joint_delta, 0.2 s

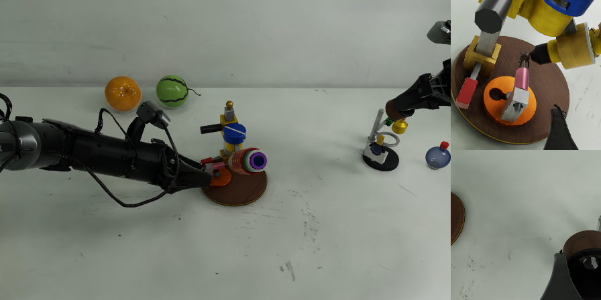R joints -13 125 -110 41 62 -50, 538 -290 164, 48 49 -73, 47 -84 -26, 38. L joints -6 127 -84 -79 59 100, 453 61 79, 19 -87 -46, -86 -37 35, 42. Camera 18 28 527, 74 -2 -67, -1 -100 1

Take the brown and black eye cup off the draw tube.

R529467492425518691489 L500500500500500500499
